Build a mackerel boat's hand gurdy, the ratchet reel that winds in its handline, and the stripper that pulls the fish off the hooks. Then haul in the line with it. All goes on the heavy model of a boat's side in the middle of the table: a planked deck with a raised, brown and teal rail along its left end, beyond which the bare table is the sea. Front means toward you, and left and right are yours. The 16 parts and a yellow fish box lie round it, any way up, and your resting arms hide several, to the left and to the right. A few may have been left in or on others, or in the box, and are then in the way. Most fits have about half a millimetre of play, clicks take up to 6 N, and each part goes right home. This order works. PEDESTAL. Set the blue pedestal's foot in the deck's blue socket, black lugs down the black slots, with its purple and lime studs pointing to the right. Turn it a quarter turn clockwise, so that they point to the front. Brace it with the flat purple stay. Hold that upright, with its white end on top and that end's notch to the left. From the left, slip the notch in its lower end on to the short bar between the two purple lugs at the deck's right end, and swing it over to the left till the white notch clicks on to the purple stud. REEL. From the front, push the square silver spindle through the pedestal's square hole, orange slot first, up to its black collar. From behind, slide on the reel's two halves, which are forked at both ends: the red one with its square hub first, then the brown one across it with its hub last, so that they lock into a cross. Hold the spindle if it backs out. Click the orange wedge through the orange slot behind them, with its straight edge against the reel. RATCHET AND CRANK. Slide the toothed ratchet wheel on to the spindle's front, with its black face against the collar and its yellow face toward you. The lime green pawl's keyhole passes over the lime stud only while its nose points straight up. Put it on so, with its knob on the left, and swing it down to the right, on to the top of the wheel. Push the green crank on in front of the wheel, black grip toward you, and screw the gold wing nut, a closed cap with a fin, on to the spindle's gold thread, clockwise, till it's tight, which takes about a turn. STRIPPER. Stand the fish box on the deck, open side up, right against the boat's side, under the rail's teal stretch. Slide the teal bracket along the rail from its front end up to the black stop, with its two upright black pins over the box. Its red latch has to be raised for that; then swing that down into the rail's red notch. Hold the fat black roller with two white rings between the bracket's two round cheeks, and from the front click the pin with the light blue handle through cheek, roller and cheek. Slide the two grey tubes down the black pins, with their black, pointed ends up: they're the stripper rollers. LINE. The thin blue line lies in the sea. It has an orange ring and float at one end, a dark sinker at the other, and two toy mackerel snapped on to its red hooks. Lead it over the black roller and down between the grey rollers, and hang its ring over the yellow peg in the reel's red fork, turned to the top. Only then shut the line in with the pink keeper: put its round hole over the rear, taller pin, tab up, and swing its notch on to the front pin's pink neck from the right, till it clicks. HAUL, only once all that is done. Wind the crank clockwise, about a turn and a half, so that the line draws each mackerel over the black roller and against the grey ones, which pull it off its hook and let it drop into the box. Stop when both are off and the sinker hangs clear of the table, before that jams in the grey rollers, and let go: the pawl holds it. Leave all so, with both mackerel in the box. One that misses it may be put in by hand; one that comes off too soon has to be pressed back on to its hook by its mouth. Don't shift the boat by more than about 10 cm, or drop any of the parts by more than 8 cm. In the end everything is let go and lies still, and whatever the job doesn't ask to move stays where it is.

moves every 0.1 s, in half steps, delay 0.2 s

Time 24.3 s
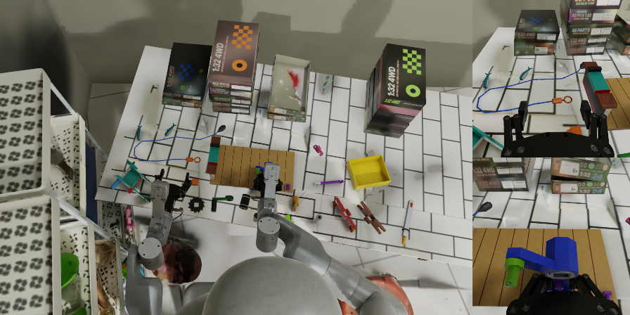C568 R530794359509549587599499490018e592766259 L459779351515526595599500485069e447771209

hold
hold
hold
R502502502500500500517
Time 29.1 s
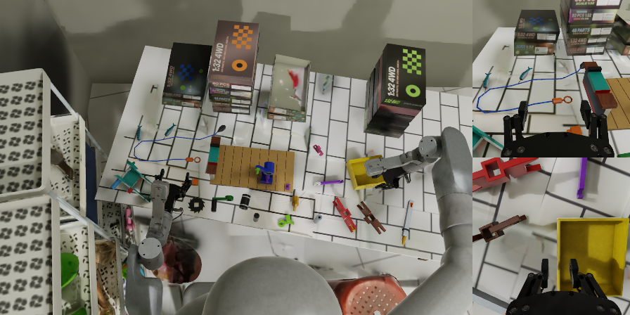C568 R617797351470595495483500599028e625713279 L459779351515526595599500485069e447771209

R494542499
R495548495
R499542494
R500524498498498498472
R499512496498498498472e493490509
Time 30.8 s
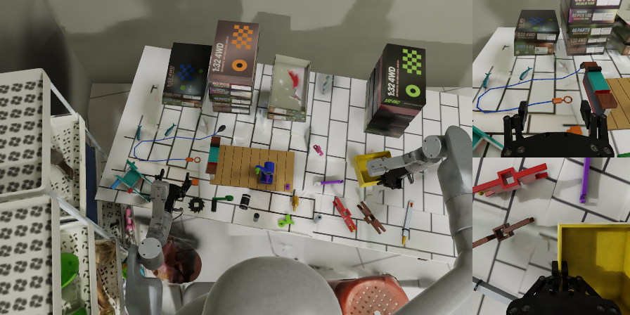C568 R616791348470595495483500598003e628706276 L459779351515526595599500485069e447771209

hold
R471502508500498502498
R442504516503498504498
R426504518503498506498
R427504516503498508498
R427506516501498508498
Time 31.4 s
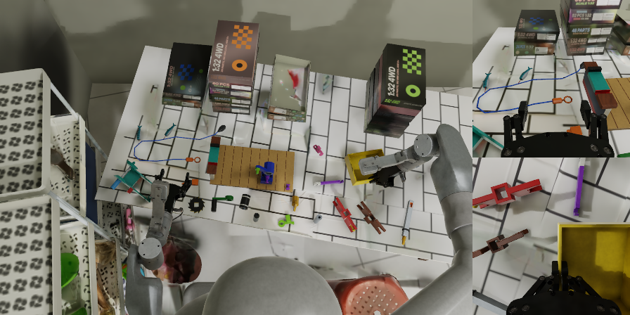C568 R609791350468595496482499598003e627706277 L459779351515526595599500485069e447771209

R427506516501500506498e481490523
R428504518501502506498e481488523
R432500519501504506498
R430500521501504508498
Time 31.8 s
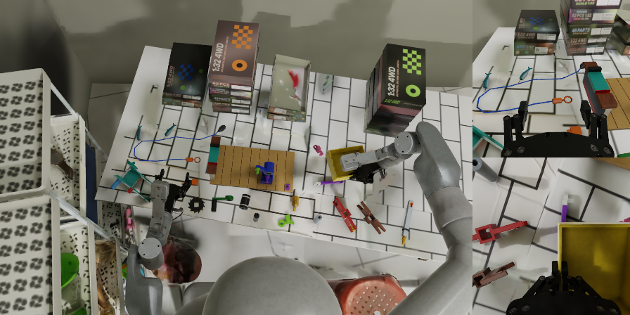C568 R594792354463593497482496598003e625706281 L459779351515526595599500485069e447771209

R428500520501504506498
R428500520501506504498
R428498520501506504498
R428494518
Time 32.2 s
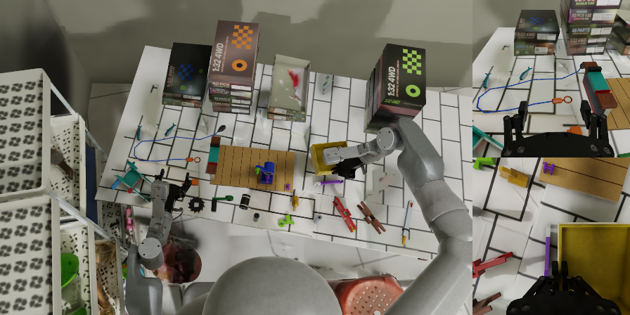C568 R580792358460592499486495599003e620706285 L459779351515526595599500485069e447771209

R428492518498504500498
R428488518
R428484520e462484529
R430482521500502498498e460482530
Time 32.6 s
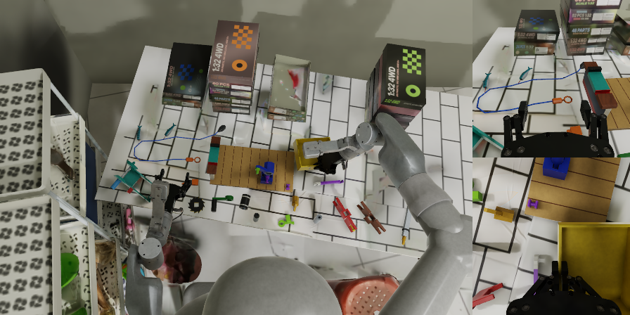C568 R566791362459591500489495599003e615706290 L459779351515526595599500485069e447771209

R434484521499502494498
R432482519499502496498
R430480517499502496498
R430478519499502494498
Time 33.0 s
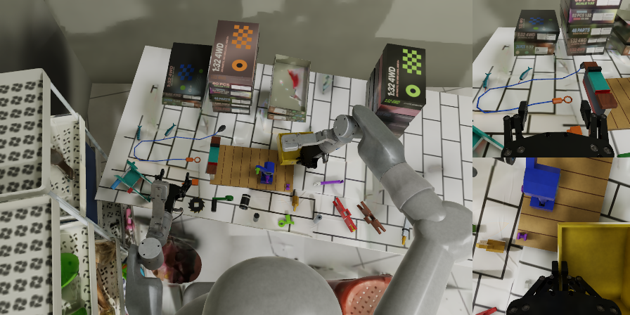C568 R552789365461592499490496599003e607704295 L459779351515526595599500485069e447771209

R428478518499502494498
R428480518
R430482517497502496498
R430484517497504494498
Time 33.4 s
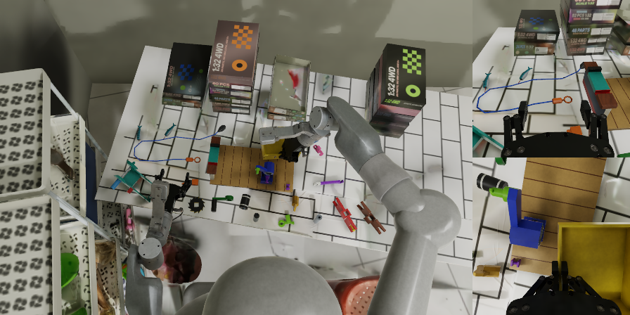C568 R538785369464593499491497600003e596703301 L459779351515526595599500485069e447771209

R427484516499504496498
R435488511499504496498
R436498505497508496498
R429508497497512496498
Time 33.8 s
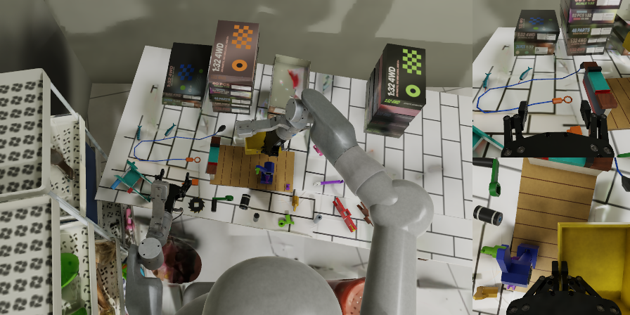C568 R524782371467595499493499600003e583703304 L459779351515526595599500485069e447771209

R445512495498510498498
R461528479498510500498
R471542468500516500498
R468550454498516500498
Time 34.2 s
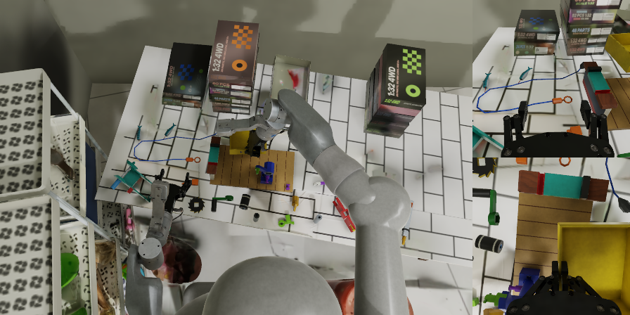C568 R512783371469595500500500600003e574704305 L459779351515526595599500485069e447771209

R472544455498510502498
R479538460
R486530468
R487524476500502500498
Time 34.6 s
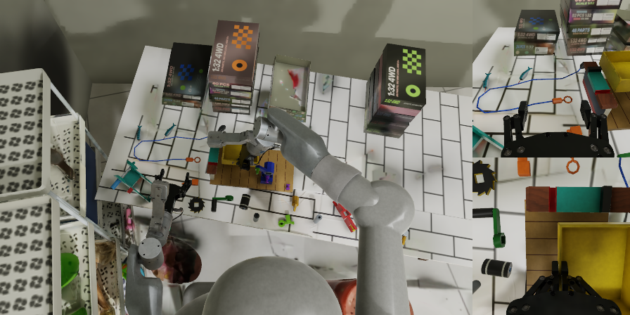C568 R506792364469595503509499600003e577708305 L459779351515526595599500485069e447771209

R491516481
R496518488
R499518496
R500518500
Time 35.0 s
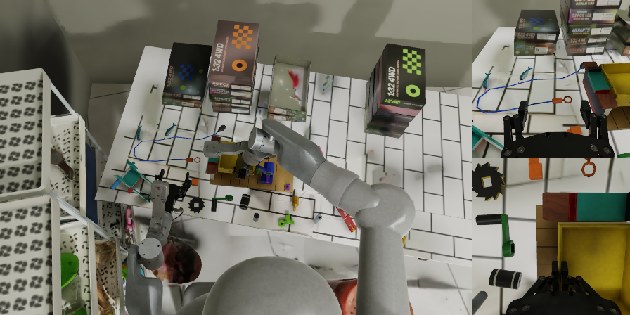C568 R504796359469595504509499600003e579711304 L459779351515526595599500485069e447771209

R500518500
R500518500
R500518500
R500514500
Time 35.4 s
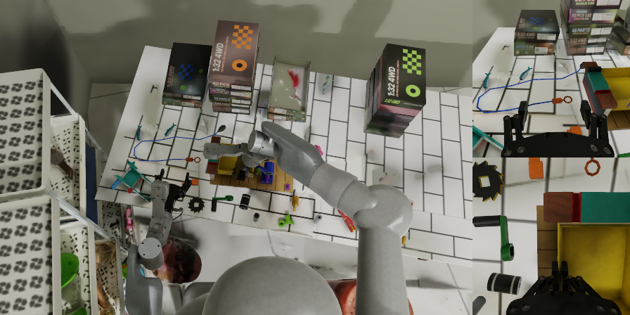C568 R503799359469595504510499600003e578713304 L459779351515526595599500485069e447771209

R502508500
R502504502
hold
hold
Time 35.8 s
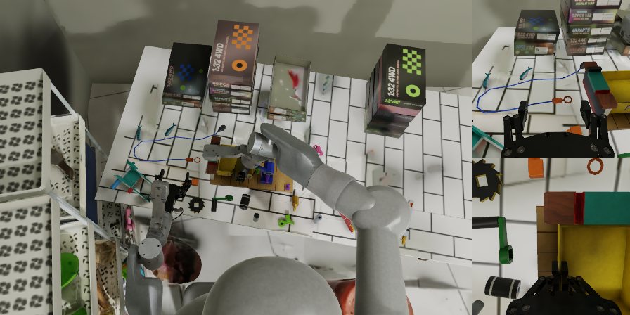C568 R503801359469595504510500600003e577714304 L459779351515526595599500485069e447771209

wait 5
R492504499
R482506500
R482508500
R488506502
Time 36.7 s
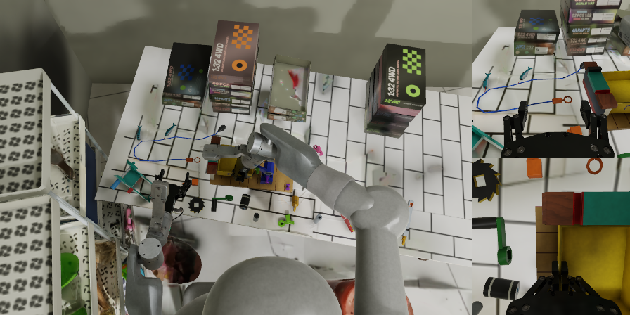C568 R502802359469595504510500599003e577714304 L459779351515526595599500485069e447771209

R494504501502502500520
R498502500502500500520
R497500496500500500515
hold
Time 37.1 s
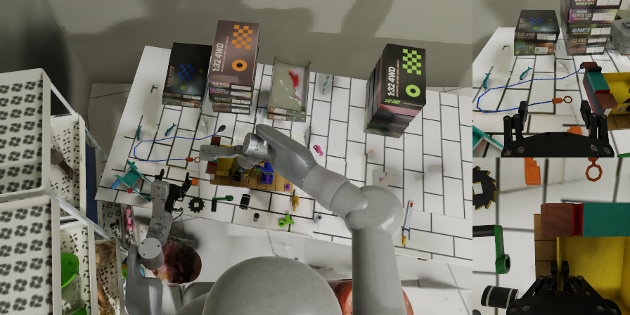C568 R500803359469595505510499599012e574715304 L459779351515526595599500485069e447771209

hold
hold
hold
R502484500
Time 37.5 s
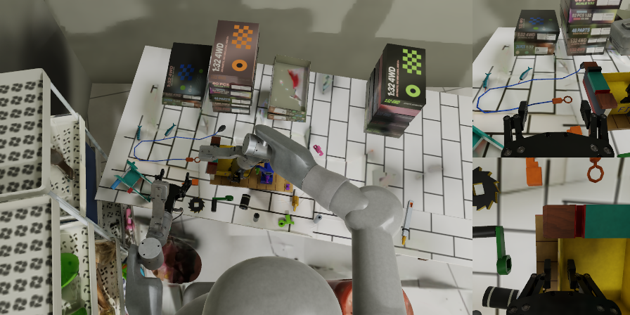C568 R500803359469595505510499599021e574715304 L459779351515526595599500485069e447771209

R504468499
R504456503
R504456503
R502472502
R500490502
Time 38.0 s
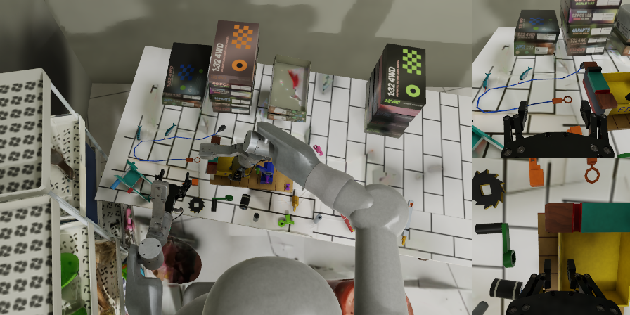C568 R501797359469595504511499599021e576712304 L459779351515526595599500485069e447771209

hold
hold
R525470523499498494500
R549442546500496488500
R567430560504496483500
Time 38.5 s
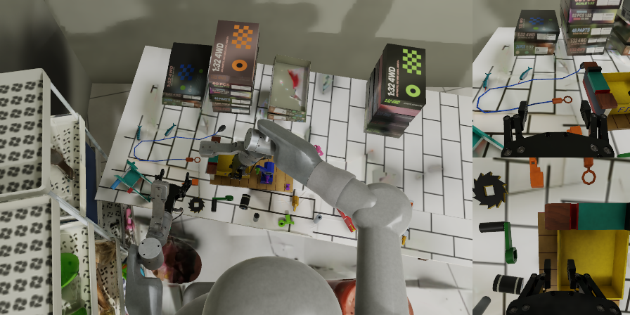C568 R502795359470595503510500600021e577710305 L459779351515526595599500485069e447771209

R573440549503496479500
R575460534503496479505
R574474522503496479505
R564484512500498484500
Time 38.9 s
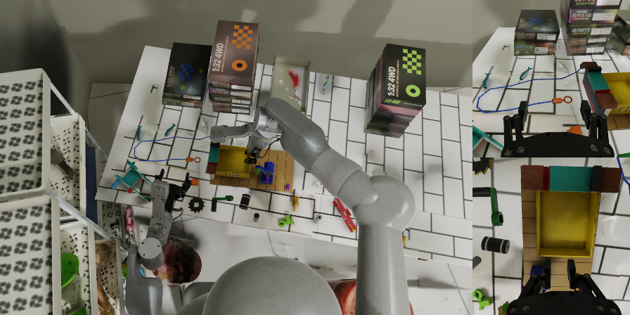C568 R515784367481598503507499600022e575701305 L459779351515526595599500485069e447771209

R566488509500498484500
R573492506502496482500
R571492503502496482500
R570494499500496482500
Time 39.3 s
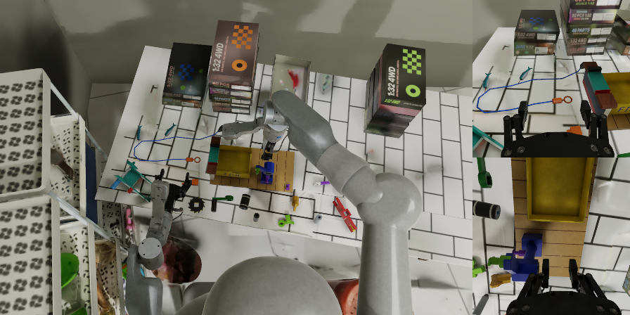C568 R528781369493600502504498600026e576696305 L459779351515526595599500485069e447771209

R572496498501494480500
R574498498501494480500
R574498496499494480500
R576500496499496480500e507472495
